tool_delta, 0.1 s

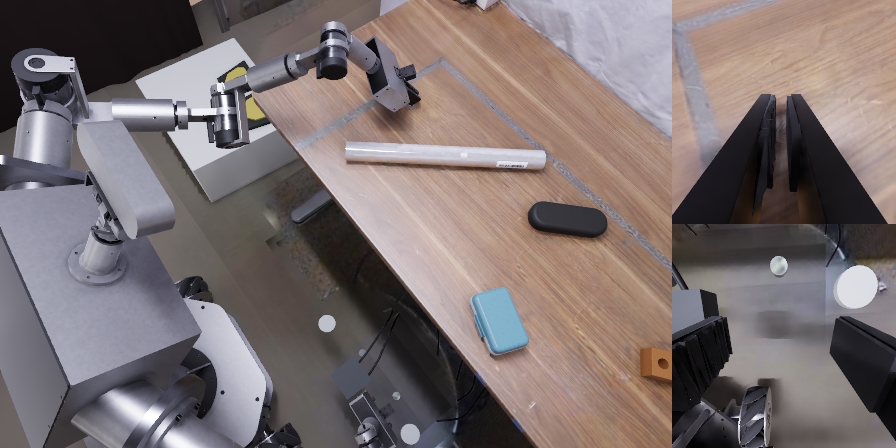R 120 1347 -20, 19 97 13, 55 0 -83, 72. L 183 855 688, 64 76 12, 19 0 -98, 7. Base. Camera 890, 0 92 38, 100 0 0

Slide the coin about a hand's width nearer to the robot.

R500500500500500500500 L499500503500500500498 B500500500
